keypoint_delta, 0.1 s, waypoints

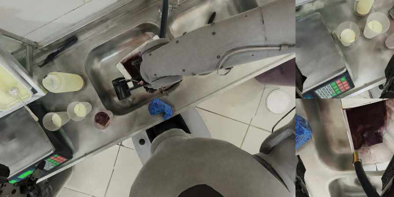R -15 618 31, -20 98 -8, -36 1 93, 121. L -401 499 -241, -6 61 79, 100 -1 8, 121. Camera 889, 0 100 -8, 100 0 0

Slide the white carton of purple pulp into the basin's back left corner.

R474555487567506527520505504
